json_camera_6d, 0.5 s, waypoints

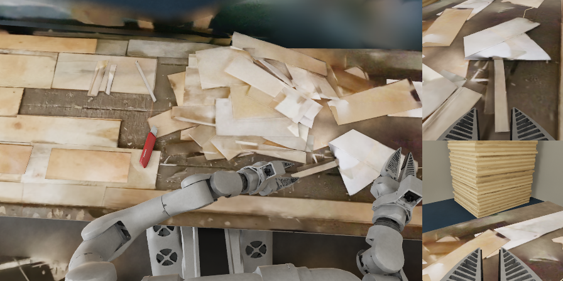R 533 41 947, 47 -67 58, 86 48 -15, 20. L 271 107 1136, 77 -5 64, 31 90 -30, 39. Camera 1151, 1 -31 -95
{"right": {"position": [0.533, 0.041, 0.947], "rotation": [0.176, -0.569, -0.803, 0.863, 0.482, -0.153], "gripper": 0.020}, "left": {"position": [0.271, 0.107, 1.136], "rotation": [0.559, -0.426, -0.712, 0.310, 0.903, -0.297], "gripper": 0.039}}

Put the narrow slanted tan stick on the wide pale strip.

{"right": {"position": [0.534, 0.041, 0.946], "rotation": [0.175, -0.570, -0.803, 0.863, 0.482, -0.154], "gripper": 0.020}, "left": {"position": [0.277, 0.111, 1.143], "rotation": [0.554, -0.425, -0.716, 0.316, 0.903, -0.291], "gripper": 0.041}}
